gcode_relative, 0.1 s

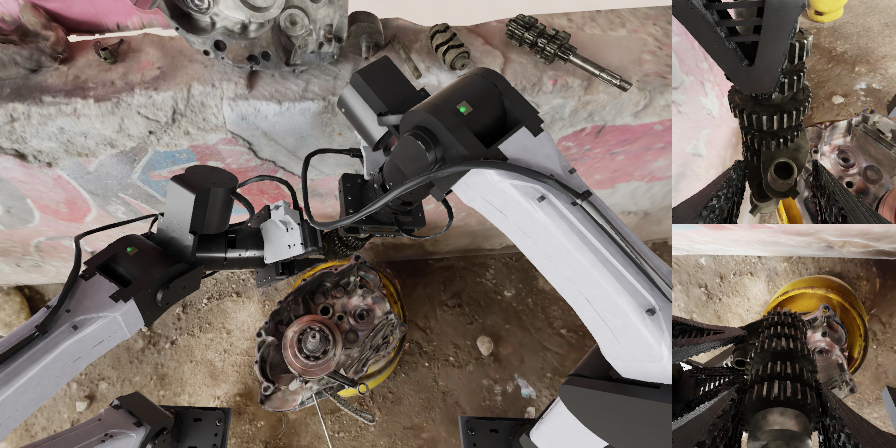R 273 -13 257, 4 33 -94, 13 -94 -32, 43. L 261 45 214, 26 -81 -53, -97 -19 -18, 43. Camera 57 3 705, 44 3 -90, 3 -100 -2

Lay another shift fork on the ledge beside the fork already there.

T1 G91 G1 X0.0 Y0.0 Z0.0 A0.0 B0.0 C0.0 S0.0
T2 G91 G1 X-0.3 Y1.2 Z2.6 A-0.6 B-0.4 C-0.6 S43.5
